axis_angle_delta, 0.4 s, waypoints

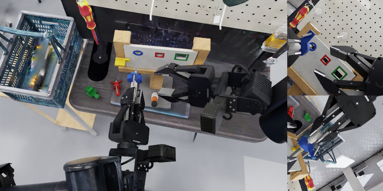R 459 48 322, 8 92 -38, 57 28 78, 51. L 419 110 302, 99 11 0, 8 -70 -71, 15. Camera 231 46 857, 32 7 -94, 21 -98 0

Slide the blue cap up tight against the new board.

right position: 1.4 1.1 1.7; rotation: -0.55 -0.77 0.32 26.1; gripper: 5.2
left position: 0.0 0.0 0.0; rotation: -0.91 0.38 -0.15 0.1; gripper: 0.0
